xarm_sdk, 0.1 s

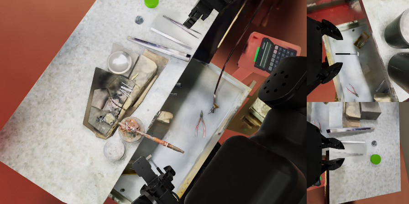R 344 -482 73, 28 0 -96, -1 -100 0, 36. L 145 98 -65, 13 -5 -99, -34 -94 0, 90. Camera 212 8 875, 10 -17 -98, -86 -51 0
right.set_servo_cartesian([344.4, -482.5, 73.2, -179.8, -16.4, -0.7])
right.set_gripper_position(291)
left.set_servo_cartesian([145.4, 98.2, -64.6, 180.0, -7.8, -19.7])
left.set_gripper_position(731)

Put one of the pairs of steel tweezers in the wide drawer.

right.set_servo_cartesian([346.5, -483.5, 74.1, -179.6, -16.7, -1.2])
right.set_gripper_position(295)
left.set_servo_cartesian([145.5, 98.3, -64.6, 179.9, -7.8, -19.7])
left.set_gripper_position(729)
